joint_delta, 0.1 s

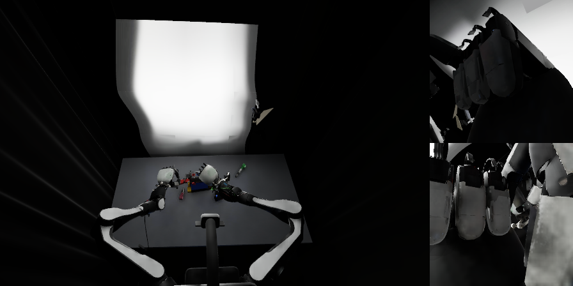R joints -28 -71 61 19 25 -115, 509 -3 170, 31 31 -90, -55 -71 -44, 0, tips 32 86 71, 32 61 75, 25 75 10, 40 75 -2, 55 74 -17. L joints 46 -64 66 134 52 -110, 524 172 115, 31 -85 -43, 94 19 29, 0, tips 35 -85 65, 34 -58 66, 16 -73 11, 30 -72 -4, 44 -72 -18. Camera -43 -9 1192, 62 -3 -79, -2 -100 3

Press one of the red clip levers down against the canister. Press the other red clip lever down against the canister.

R529509539599457498500m500500500 Li500500500r500500500
